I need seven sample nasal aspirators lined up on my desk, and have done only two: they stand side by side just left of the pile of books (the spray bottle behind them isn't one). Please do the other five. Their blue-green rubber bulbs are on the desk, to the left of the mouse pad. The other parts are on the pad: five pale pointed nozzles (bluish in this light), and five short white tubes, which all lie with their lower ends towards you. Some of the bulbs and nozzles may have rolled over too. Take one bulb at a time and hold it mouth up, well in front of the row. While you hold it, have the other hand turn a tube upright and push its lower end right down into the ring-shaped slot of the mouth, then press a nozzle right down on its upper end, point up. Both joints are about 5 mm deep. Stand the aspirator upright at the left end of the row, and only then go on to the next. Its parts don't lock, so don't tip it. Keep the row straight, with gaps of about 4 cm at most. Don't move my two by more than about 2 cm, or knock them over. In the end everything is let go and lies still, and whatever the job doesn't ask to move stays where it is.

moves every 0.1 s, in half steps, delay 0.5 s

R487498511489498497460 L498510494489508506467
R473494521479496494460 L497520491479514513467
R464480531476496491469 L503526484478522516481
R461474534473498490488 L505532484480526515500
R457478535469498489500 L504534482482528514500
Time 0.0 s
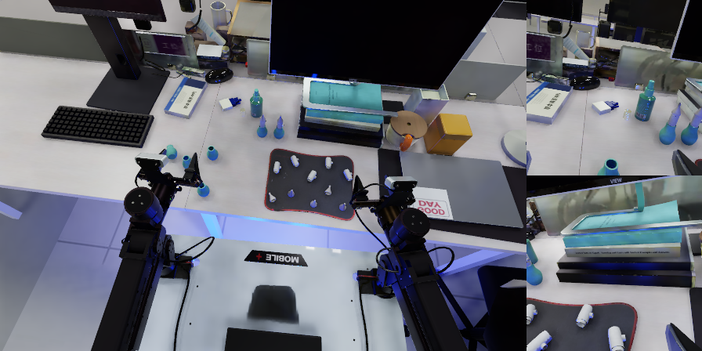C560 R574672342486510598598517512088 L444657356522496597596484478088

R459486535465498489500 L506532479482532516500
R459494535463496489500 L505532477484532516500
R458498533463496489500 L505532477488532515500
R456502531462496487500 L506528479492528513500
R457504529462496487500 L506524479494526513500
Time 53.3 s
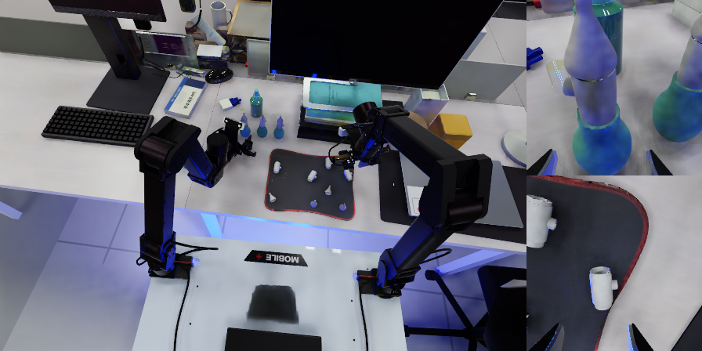C560 R570689360498600509598500521041 L483697404539529588591502459055

L445500430489468504500
L451540440491472503500
L455560445491476503500
L472530467496484501500
L477532476499486498500
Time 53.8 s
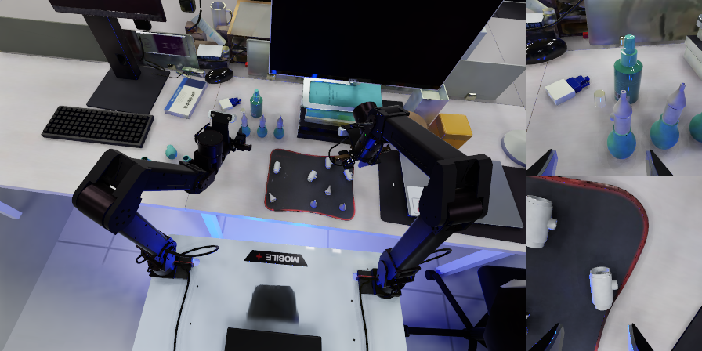C560 R570689360498600509598500521041 L474672390521527594597501478055

L479544475499486498500
L479550473498486501500
L483538480502488499500
L487524487501492497500
L488518489501492497500
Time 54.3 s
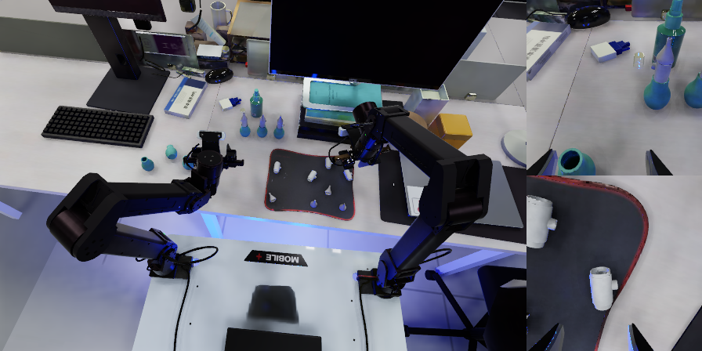C560 R570689360498600509598500521041 L465679377503533595600503495055

L490518489500494500500
L490520489500494500500
L491516492
L491512492500494500500
L493512492
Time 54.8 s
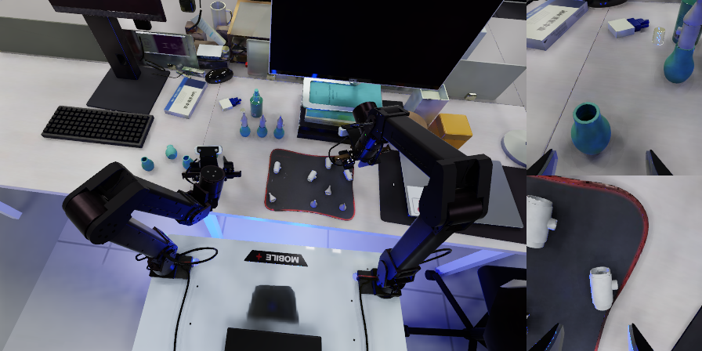C560 R570689360498600509598500521041 L461688372496533594600502503055

L494512494
L494512494
L494510494501496502500
L494508496
L495502497
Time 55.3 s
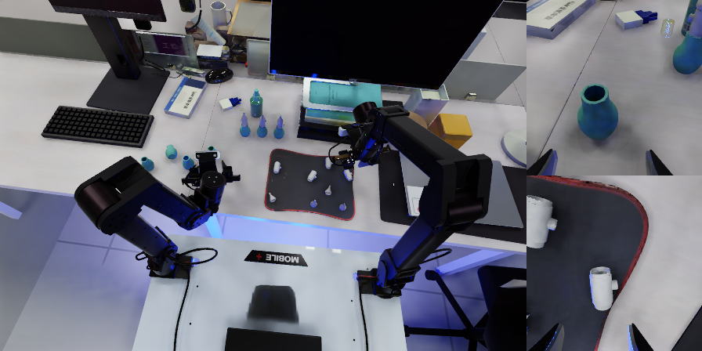C560 R570689360498600509598500521041 L460692370493533594600502507055

L495502497
L495502497
L496502499
L497502499
L497502499
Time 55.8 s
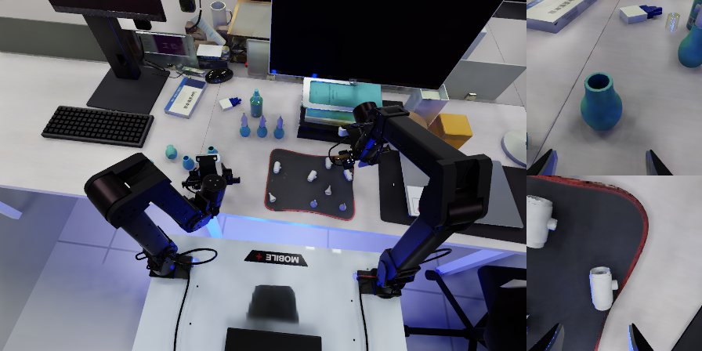C560 R570689360498600509598500521041 L459694369491533594600502508055

L496502499
L496502499
L497502499
L497502499
L497502499
L497502499
R501514504500498500500 L496506512
R502528506500496500500 L494512525503498501500
R503538503500492500500 L496512533508500499500
R503540503500490500500 L499508536511502501500
R501536504500492500500 L500504538513504500500
R499532504500494500500 L499502534511504501500
R499524503 L501502527509504501500
R498520501 L501500521504502501500
R500516500 L501502516
